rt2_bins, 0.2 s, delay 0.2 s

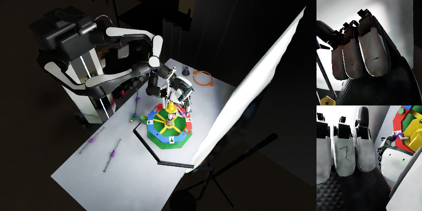R 569 91 331, 28 -57 -77, -77 -61 17, 90, tips 35 125 70, 36 9 77, 23 74 8, 39 72 -5, 53 72 -17. L 580 175 158, 75 -46 -47, 66 59 47, 13, tips 31 -92 69, 31 -52 72, 20 -74 9, 32 -73 -5, 47 -73 -20. Camera 792 -290 1024, -36 40 -84, 74 67 0

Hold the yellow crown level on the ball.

0 128 123 133 127 127 134 0 128 128 128 128 128 128 128 128 128 128 128 128 128 128 128 128 128 128 128 129 129 168 128 128 128 128 128 128 128 128 128 128 128 128 128 128 128
